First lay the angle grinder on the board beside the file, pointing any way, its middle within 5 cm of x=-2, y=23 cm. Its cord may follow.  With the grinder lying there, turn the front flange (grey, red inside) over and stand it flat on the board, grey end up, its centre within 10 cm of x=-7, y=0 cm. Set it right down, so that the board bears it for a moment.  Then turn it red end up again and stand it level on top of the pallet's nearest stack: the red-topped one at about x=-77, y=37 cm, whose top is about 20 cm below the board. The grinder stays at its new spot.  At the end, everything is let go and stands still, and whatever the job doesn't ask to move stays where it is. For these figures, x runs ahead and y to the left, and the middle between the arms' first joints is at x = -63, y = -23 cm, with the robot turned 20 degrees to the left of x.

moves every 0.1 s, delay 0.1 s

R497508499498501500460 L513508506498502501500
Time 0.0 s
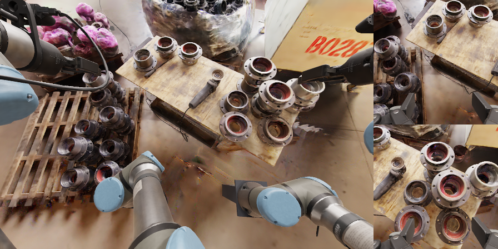C568 R600588319503589546600500493088 L419584330502586550600502493087

R495516498497502501460 L525517512497504501500
R492527496494503501460 L539527519495507502500
R491531496494503501467 L542530520494508502500
R488537495492504501484 L550534523493509502500
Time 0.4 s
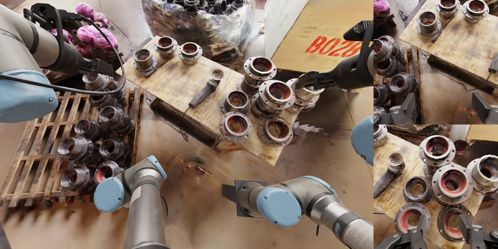C568 R598596317504591541600500490048 L430592335503589546599504486088

R488540494492505502491 L554537525493509502500
R487542494491505502500 L557539527493510503500
R486543494491505502500 L557539527493510503500
R486543495491505501500 L557539527492510503500
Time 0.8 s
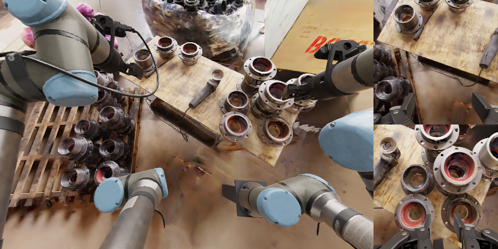C568 R593611315504595530599501484038 L450606344505593537596505474088

R486542494491505502500 L557537527493510503500
R486542494491504502500 L557537527493510503500
R486542494491504502500 L557538527493510503500
R486543494492505501500 L557538528492510503500
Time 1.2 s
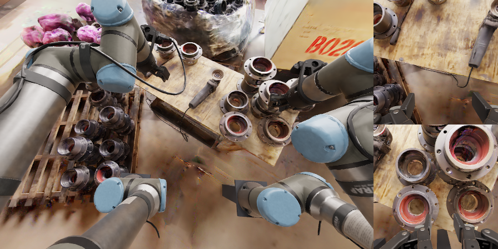C568 R589624313503598520598501479038 L468618353505596529593506463088

R487542494492505502500 L557538528493510503500
R486542494492505502500 L557538528493510503500
R487541495491505502500 L557538527493510503500
R489536495492504501500 L557538527492510503500
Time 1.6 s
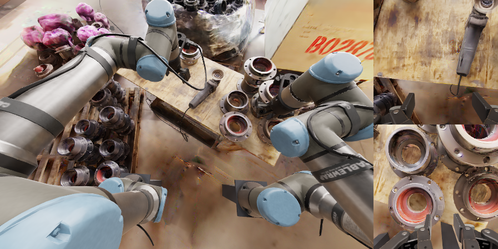C568 R584639311502599510596501473038 L489632363505598519587505451088

R490530496493503501500 L557538527492510503500
R492524496495503501500 L556538527493510503500
R493521497496503501500 L556538526493510503500
R496513498 L550534523494508502500
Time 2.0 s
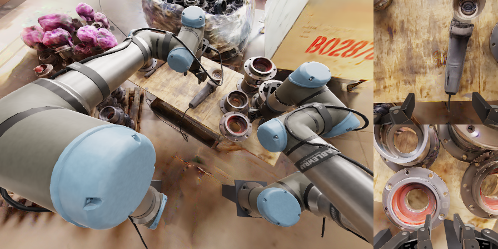C568 R580651310500600501595500468038 L512647373502600508579503438088

R498506499 L544530521494507502500
L536525517495506501500
L533523515495506502500
L520513509497504501500
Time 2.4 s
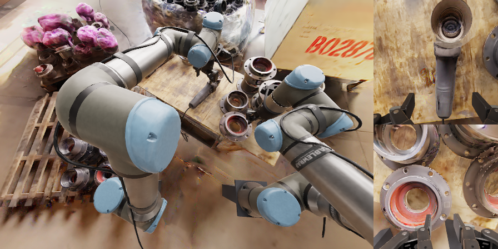C568 R580652309500600500595500468038 L525656380501600502574501433088

L509506504
hold
hold
L502513500
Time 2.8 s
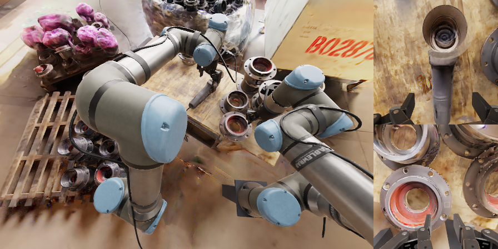C568 R580652309500600500595500468038 L529658381500600500572500431088

L505526500
L506546500
L506555499
L504553499
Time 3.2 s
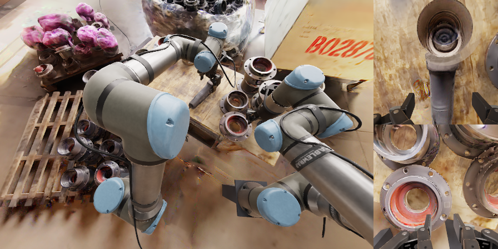C568 R580652309500600500595500468038 L530669381500600500572500431088

L502544499
L501533500
L500529499
L500517499500500500460
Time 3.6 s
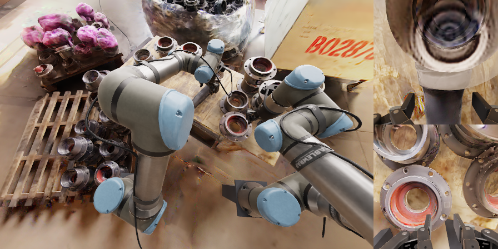C568 R580652309500600500595500468038 L531684381500600500572500431088

L500509499500500500460
L500502500500500500460
L501501500500500500460
L501500499500500500460
